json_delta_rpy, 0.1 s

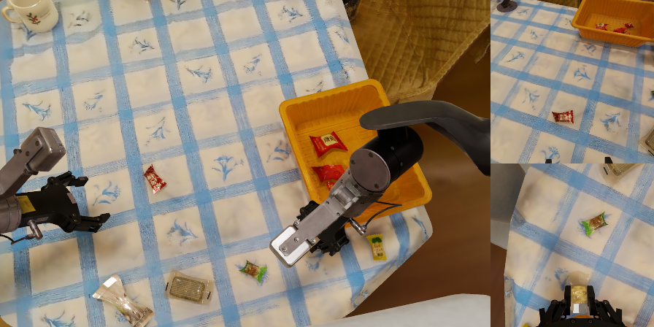R 260 -102 91, -12 31 -94, 91 41 1, 20. L 410 238 143, 22 -61 -77, -94 -33 0, 70. Camera 119 53 861, 37 -10 -92, -27 -96 0

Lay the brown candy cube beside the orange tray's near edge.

{"right": {"position": {"x": -2.0, "y": 0.3, "z": -16.4}, "rotation": {"roll": 0.1, "pitch": -0.1, "yaw": 0.4}, "grip": 0.19}, "left": {"grip": 1.00}}
